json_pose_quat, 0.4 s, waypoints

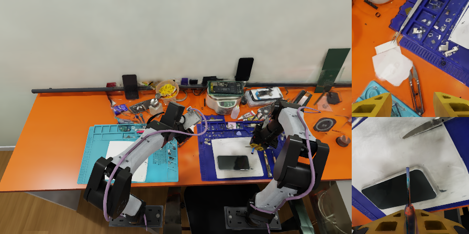R 269 -264 100, -9 27 -96, -47 -86 -20, 6. L 328 28 147, 47 -43 -78, -79 -59 -15, 36. Camera -114 48 937, 53 3 -84, 2 -100 -2
{"right": {"position": [0.269, -0.264, 0.100], "rotation": [0.123, -0.962, 0.232, 0.078], "gripper": 0.006}, "left": {"position": [0.328, 0.028, 0.147], "rotation": [0.083, 0.832, -0.443, 0.324], "gripper": 0.036}}

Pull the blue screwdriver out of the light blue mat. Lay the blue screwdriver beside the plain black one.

{"right": {"position": [0.236, -0.380, 0.071], "rotation": [0.022, -0.999, 0.036, 0.022], "gripper": 0.000}, "left": {"position": [0.348, 0.099, 0.122], "rotation": [-0.003, 0.809, -0.581, 0.095]}}
